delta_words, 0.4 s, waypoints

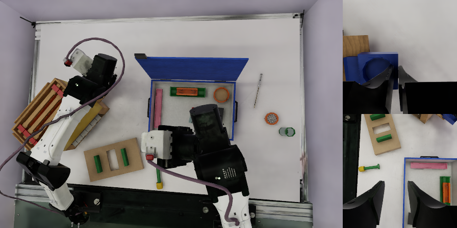R -97 587 -52, -84 54 -1, 2 5 100, 38. L -356 798 189, -40 78 48, 68 -10 72, 8. Camera 896, -13 99 5, 99 13 0

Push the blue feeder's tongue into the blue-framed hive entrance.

R right 0 tipaway 0 close 1 L left 21 up 8 near 4 ccw 2 tipleft 4 close 8
